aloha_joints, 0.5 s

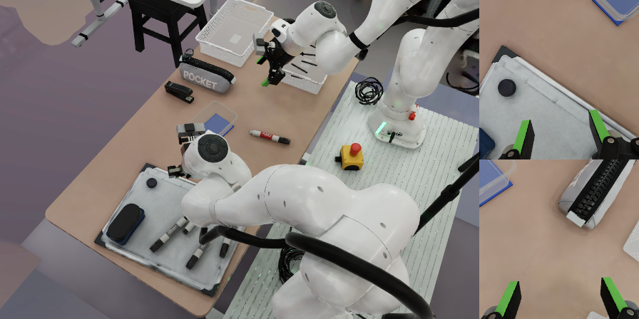R joints 19 -15 5 -157 2 173 -17, 470 -210 108, 49 19 -85, 61 -77 18, 88. L joints -21 -18 5 -155 0 164 30, 476 262 113, 41 -15 -90, -67 -72 -18, 65. Camera 50 710 1151, 26 -46 -85, -87 -49 0
[-0.369, -0.315, 0.089, -2.713, 0.006, 2.860, 0.531, 0.75, 0.332, -0.268, 0.092, -2.746, 0.027, 3.023, -0.294, 1.00]

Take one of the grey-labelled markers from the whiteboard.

[-0.433, -0.319, 0.390, -2.575, 0.115, 2.429, 1.379, 0.43, 0.332, -0.268, 0.092, -2.746, 0.027, 3.023, -0.294, 1.00]
